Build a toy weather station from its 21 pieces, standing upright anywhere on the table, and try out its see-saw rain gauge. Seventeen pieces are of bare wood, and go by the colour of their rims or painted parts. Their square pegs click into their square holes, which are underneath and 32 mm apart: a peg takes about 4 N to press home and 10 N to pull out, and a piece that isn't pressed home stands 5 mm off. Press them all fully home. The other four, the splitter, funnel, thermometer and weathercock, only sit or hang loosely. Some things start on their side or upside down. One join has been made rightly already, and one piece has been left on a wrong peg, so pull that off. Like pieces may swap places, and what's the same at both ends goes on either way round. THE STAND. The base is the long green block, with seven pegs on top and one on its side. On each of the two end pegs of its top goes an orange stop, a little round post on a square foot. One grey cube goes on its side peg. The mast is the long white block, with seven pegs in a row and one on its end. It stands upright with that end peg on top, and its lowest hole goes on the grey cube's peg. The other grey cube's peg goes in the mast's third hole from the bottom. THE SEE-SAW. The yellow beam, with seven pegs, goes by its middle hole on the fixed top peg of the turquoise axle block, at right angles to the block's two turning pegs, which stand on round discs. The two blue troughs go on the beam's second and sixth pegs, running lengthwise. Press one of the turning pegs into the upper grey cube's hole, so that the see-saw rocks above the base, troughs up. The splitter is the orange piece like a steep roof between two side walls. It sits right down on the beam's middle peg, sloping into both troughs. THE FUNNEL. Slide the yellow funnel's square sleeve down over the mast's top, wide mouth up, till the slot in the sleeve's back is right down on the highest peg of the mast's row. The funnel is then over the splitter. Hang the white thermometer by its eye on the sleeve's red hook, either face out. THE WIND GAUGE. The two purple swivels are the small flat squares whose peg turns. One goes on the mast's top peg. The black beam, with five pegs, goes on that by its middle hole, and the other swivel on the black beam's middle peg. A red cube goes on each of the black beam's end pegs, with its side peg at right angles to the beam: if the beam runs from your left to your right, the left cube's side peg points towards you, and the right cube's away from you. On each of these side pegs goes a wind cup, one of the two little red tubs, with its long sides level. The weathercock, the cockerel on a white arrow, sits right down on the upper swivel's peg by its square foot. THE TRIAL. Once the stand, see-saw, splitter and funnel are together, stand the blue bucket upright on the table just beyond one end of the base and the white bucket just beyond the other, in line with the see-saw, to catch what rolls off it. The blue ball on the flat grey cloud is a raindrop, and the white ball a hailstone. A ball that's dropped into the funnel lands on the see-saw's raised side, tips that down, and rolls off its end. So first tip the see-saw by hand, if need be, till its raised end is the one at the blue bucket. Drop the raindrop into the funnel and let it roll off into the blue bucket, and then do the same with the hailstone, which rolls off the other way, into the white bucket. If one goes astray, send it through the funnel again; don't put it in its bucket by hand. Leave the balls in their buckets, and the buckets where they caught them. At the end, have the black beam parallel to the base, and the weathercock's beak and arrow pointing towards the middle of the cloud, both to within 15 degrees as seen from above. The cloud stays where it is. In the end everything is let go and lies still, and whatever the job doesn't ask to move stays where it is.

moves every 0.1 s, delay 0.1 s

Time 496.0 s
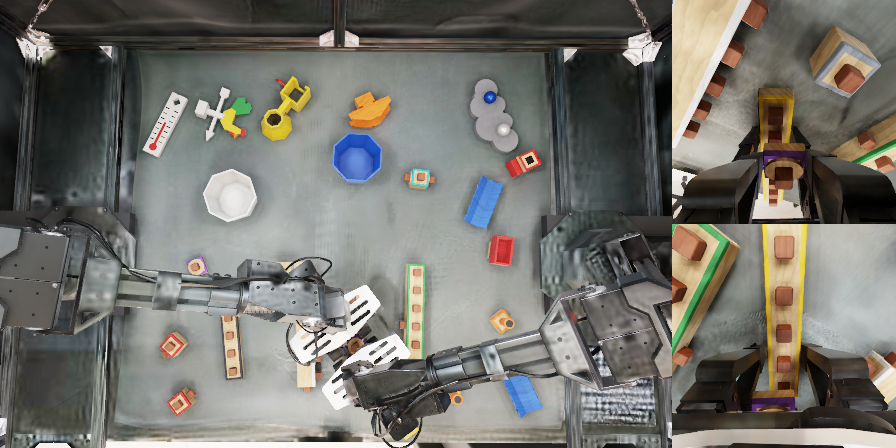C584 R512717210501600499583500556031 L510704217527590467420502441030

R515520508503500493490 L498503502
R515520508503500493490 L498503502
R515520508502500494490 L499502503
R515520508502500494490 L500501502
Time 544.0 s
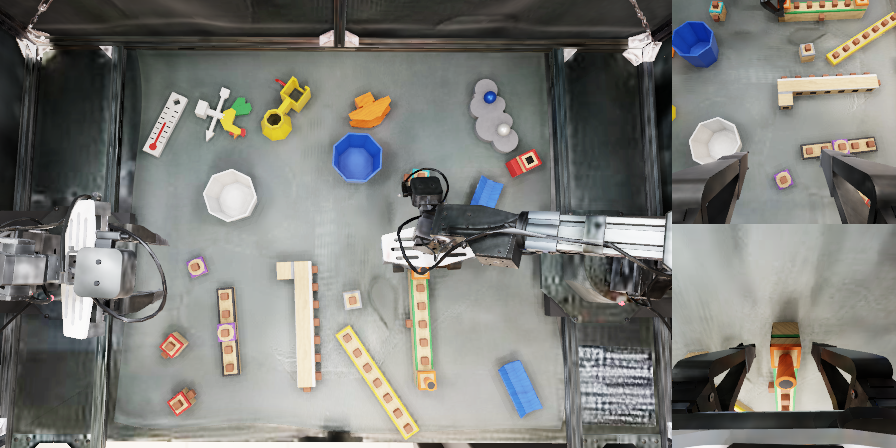C584 R539706252500598479400499497055 L446652251558582498502500600055

R499474498499501502500
R499479492497501502500
R500488478495501501500
R501493467493501501500
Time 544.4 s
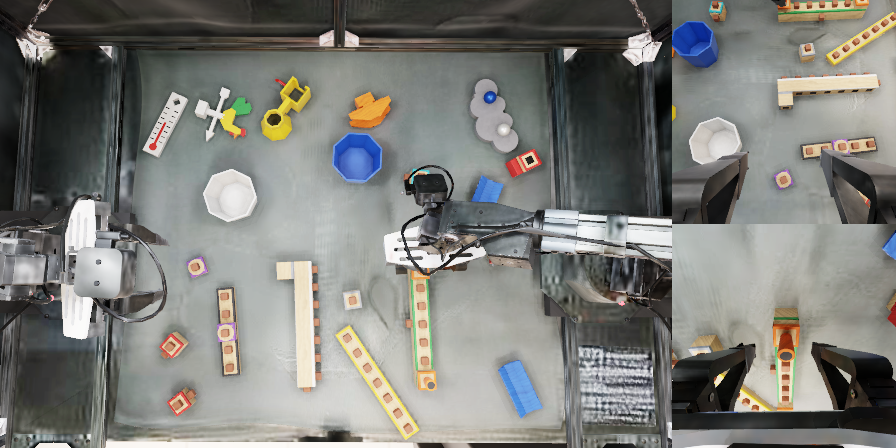C584 R539699250499597477400498497055 L446652251558582498502500600055

R501495452490500501500
R503496444488501500500
R503496440488501499500
R504496439487501499500
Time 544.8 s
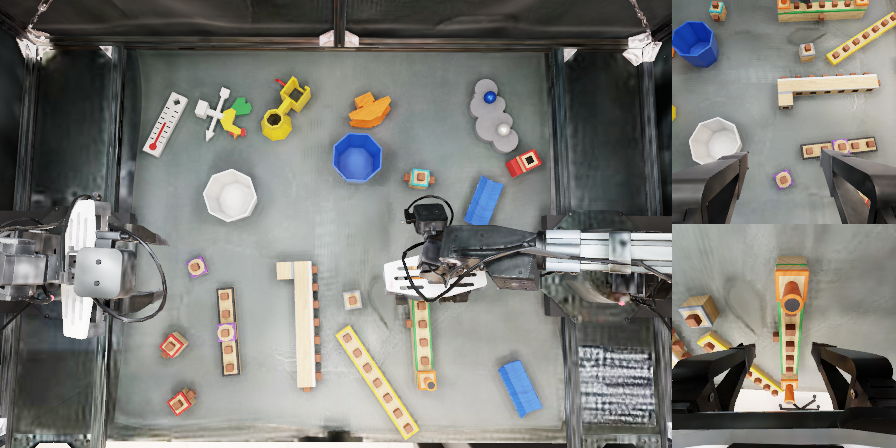C584 R538697234498594466400497498055 L446652251558582498502500600055

R505497444488501498500
R505498451490502498500
R505501459492501497500
R505502465493501497500
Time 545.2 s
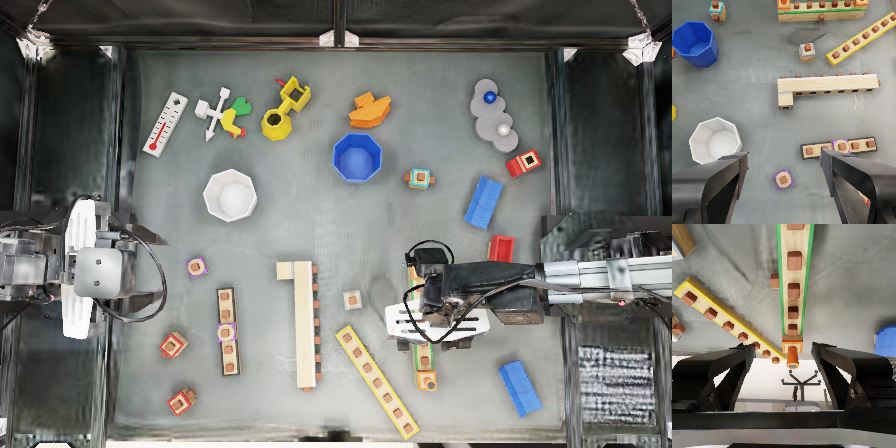C584 R538695215498588453400497499055 L446652251558582498502500600055

R504507476496501497500
R503511485
R503509492
R503506496
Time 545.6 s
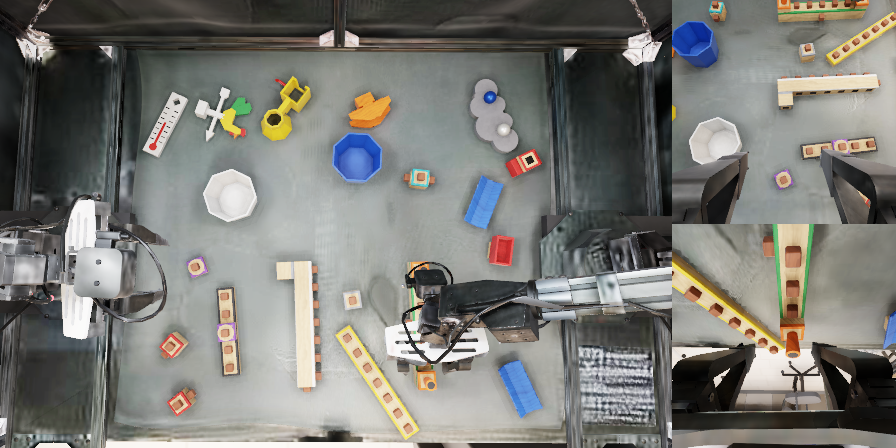C584 R538697208499586450400499500055 L446652251558582498502500600055

R504504498
R505503498
R505503498
R505503498
